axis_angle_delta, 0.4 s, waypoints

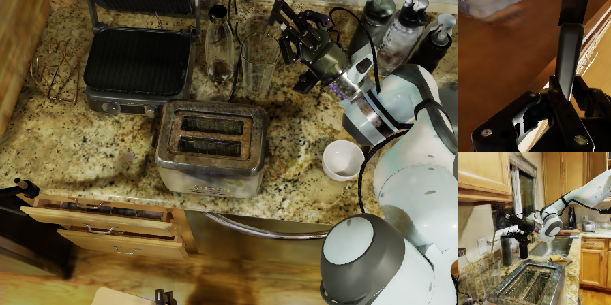R 705 39 402, 31 82 48, -89 43 -16, 20. Camera 93 -14 1056, 40 11 -91, 26 -97 0

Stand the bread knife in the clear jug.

position: 5.2 3.9 -8.7; rotation: -0.67 0.73 0.14 15.2; gripper: 0.0
